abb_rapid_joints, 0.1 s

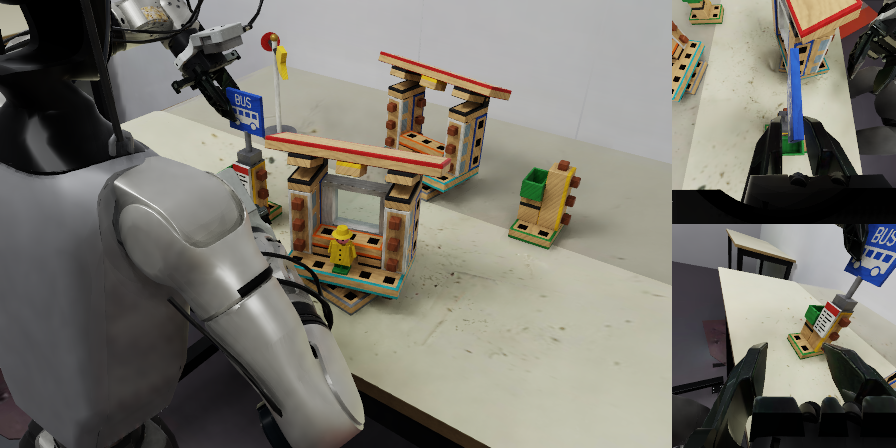R joints -11 -43 42 -42 9 14 10, 196 37 110, 45 87 -20, 88 -39 28, 49. L joints -87 68 -66 30 -45 12 -82, 325 128 188, 2 -72 -70, -100 -2 -1, 17. Camera -253 -467 541, 67 49 -55, 59 -81 0
T_ROB_R: MoveAbsJ [-11.1,-43.1,42.0,-42.0,9.5,13.5,10.1], vmax, fine, tool0;
T_ROB_R: g_MoveTo 49.2;
T_ROB_L: MoveAbsJ [-86.8,67.7,-65.8,29.9,-45.2,12.3,-82.4], vmax, fine, tool0;
T_ROB_L: g_MoveTo 16.7;

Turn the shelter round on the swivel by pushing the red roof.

T_ROB_R: g_MoveTo 49.9;
T_ROB_L: MoveAbsJ [-86.8,67.7,-65.8,29.9,-45.2,12.4,-82.4], vmax, fine, tool0;
T_ROB_L: g_MoveTo 18.6;
